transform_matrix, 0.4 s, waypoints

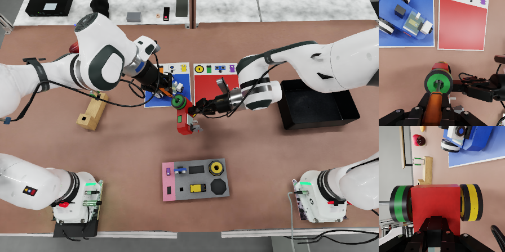R 311 16 165, -2 90 -43, 1 -43 -90, 19. L 338 112 282, 1 -42 -91, 3 -91 42, 21. Camera -56 18 936, 36 1 -93, 0 -100 -2
right matrix: 1.000 0.009 -0.016 0.311 0.019 -0.425 0.905 0.016 0.001 -0.905 -0.426 0.165; gripper: 0.019
left matrix: 1.000 0.026 0.008 0.338 0.027 -0.906 -0.423 0.112 -0.004 0.423 -0.906 0.282; gripper: 0.021

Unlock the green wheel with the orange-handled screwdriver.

right matrix: 1.000 0.009 -0.015 0.311 0.017 -0.424 0.906 0.017 0.002 -0.906 -0.424 0.165; gripper: 0.000
left matrix: 0.836 0.549 0.011 0.337 0.500 -0.754 -0.426 0.113 -0.225 0.362 -0.905 0.281; gripper: 0.000
